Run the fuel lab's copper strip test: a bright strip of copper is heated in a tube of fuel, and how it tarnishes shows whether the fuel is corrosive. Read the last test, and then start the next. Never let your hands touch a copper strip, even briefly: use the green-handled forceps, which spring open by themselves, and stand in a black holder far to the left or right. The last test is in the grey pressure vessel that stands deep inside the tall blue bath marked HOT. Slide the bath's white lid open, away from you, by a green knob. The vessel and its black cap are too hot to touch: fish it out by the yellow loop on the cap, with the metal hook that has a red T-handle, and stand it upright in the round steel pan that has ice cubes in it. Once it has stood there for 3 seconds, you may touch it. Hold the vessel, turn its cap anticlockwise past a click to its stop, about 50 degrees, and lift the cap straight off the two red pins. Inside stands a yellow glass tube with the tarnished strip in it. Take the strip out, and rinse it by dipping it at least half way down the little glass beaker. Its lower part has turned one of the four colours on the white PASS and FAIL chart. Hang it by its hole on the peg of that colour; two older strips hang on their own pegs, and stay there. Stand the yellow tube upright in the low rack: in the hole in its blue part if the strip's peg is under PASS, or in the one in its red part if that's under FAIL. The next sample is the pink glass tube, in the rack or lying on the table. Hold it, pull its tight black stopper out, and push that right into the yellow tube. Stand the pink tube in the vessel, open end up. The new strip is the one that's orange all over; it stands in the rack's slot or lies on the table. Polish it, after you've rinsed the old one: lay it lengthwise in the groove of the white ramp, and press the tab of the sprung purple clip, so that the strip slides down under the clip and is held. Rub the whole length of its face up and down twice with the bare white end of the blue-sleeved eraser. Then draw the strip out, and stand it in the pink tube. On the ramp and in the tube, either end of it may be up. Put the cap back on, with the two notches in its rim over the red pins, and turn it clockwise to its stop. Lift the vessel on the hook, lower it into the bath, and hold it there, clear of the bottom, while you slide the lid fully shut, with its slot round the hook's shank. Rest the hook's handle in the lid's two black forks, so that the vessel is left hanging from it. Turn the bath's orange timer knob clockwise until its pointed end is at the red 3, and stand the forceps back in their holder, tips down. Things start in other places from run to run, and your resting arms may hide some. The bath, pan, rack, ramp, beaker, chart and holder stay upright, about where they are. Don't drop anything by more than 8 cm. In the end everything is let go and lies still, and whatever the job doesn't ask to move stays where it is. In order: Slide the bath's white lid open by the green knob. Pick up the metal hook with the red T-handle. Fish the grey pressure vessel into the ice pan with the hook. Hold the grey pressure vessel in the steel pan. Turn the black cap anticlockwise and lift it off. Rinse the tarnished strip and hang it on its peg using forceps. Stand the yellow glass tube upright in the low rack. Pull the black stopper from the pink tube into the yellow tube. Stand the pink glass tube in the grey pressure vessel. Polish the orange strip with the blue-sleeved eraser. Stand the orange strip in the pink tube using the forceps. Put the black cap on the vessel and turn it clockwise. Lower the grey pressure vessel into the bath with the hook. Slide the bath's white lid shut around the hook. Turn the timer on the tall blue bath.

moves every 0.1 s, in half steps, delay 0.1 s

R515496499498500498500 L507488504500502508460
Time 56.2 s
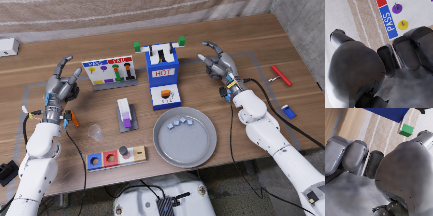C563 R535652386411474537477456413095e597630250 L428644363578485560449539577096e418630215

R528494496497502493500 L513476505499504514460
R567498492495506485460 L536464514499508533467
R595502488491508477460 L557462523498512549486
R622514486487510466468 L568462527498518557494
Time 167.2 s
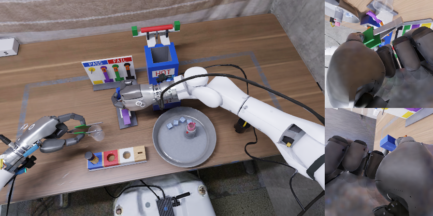C563 R462665349439555557579534552018e583613281 L437657310577562514496483598023e397612195

R505512477
R510522465
R509526459
R509526457
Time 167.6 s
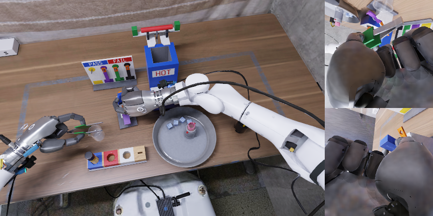C563 R463669343439555557579534552018e586615279 L437657310577562514496483598023e397612195

R507518467
R505510477
R501504494e503494505
R498496510e495488513
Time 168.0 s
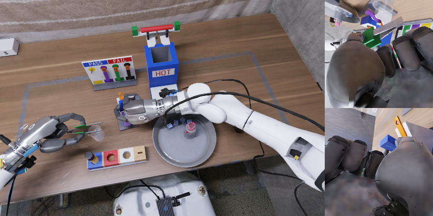C563 R464671339438554557578535552018e588616277 L437657310577562514496483598023e397612195

R494484529
R492472545
R490462555
R487452559
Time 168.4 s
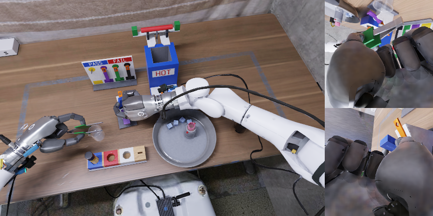C563 R463669344439556556578534552018e585614280 L437657310577562514496483598023e397612195

R487456548
R492464537
R497482512
R501494496
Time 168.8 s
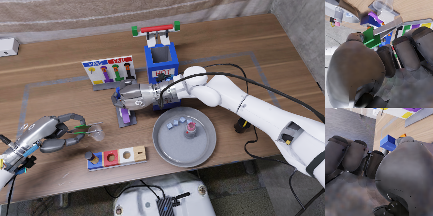C563 R461665350439555556578534552018e582612283 L437657310577562514496483598023e397612195

R505508479
R507520467e523504489
R509526459e525506487
R510528455
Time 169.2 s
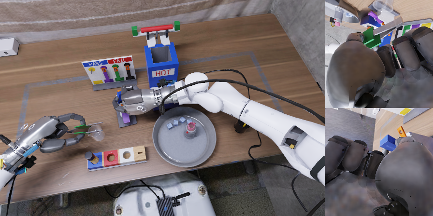C563 R463669345439555557579534552018e585613281 L437657310577562514496483598023e397612195

R505516468
R503510476
R506502475
R508494471
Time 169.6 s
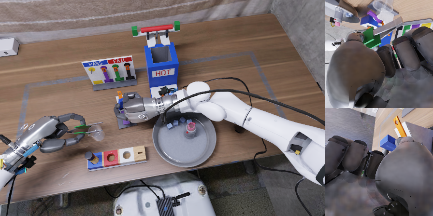C563 R464671340438554558578534552017e589614278 L437657310577562514496483598023e397612195

R513492450
R515488432
R512492433
R507492448
